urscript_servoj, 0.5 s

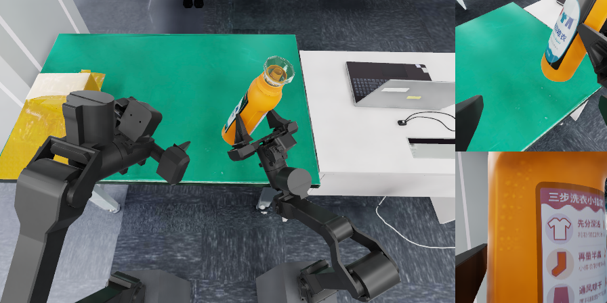R joints 22 88 34 85 -3 15, 377 -90 360, 77 36 52, 52 -83 -19, 79. L joints -21 74 103 -64 14 14, 288 94 420, 65 -51 -56, -65 -76 -6, 86. Camera -9 -7 873, 48 -3 -88, -5 -100 1
servoj([0.3757, 1.5319, 0.6010, 1.4798, -0.0541, 0.2574]) # right
rq_move(22) # right
servoj([-0.3673, 1.2954, 1.7971, -1.1192, 0.2487, 0.2427]) # left
rq_move(0) # left

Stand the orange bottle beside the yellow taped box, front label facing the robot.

servoj([0.5654, 1.2516, 0.5365, 1.3834, -0.3139, 0.4788]) # right
rq_move(140) # right
servoj([-0.5543, 1.4392, 2.2245, -1.3405, 0.3871, 0.3671]) # left
